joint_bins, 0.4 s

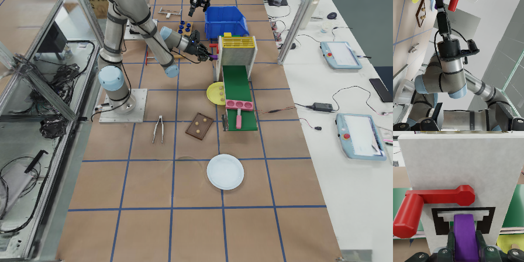R joints 111 -63 136 -221 -109 10, 522 -124 149, 86 -2 -50, -2 -100 0, 27. L joints -64 -113 -108 -148 38 79, 408 186 257, -20 -98 10, 35 2 94, 65. Camera 427 -1124 998, 0 50 -87, 100 -1 -1

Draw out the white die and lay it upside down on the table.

133 124 138 123 124 131 0 128 128 128 128 128 128 191
